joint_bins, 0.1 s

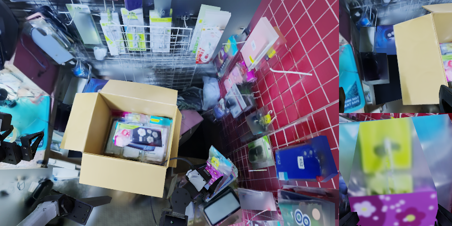R joints 9 58 25 23 42 -11, 327 -293 247, 83 -55 -12, -50 -82 29, 67. L joints 24 65 109 -86 12 10, 215 287 431, 75 11 -65, 15 -99 0, 91. Camera 205 -137 963, 37 9 -92, 34 -94 4

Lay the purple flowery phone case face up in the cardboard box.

134 126 142 107 123 122 155 128 128 128 128 128 128 236
